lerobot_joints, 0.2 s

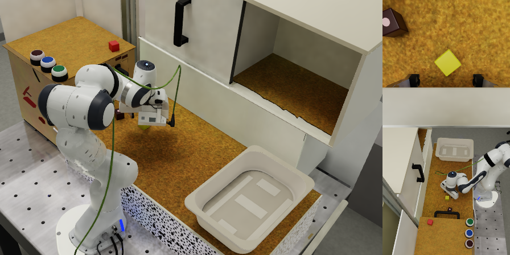R joints 19 -31 5 -161 13 137 13, 154 -339 79, 13 -8 -99, -65 -76 -3, 79. Camera -886 638 1258, 47 -59 -65, -74 -67 6
{"j1.pos": 19.0, "j2.pos": -30.8, "j3.pos": 4.6, "j4.pos": -161.1, "j5.pos": 13.0, "j6.pos": 136.6, "j7.pos": 12.7, "grip.pos": 99}

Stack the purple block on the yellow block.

{"j1.pos": 23.7, "j2.pos": -36.4, "j3.pos": -0.7, "j4.pos": -164.0, "j5.pos": 14.7, "j6.pos": 135.8, "j7.pos": -1.7, "grip.pos": 100}
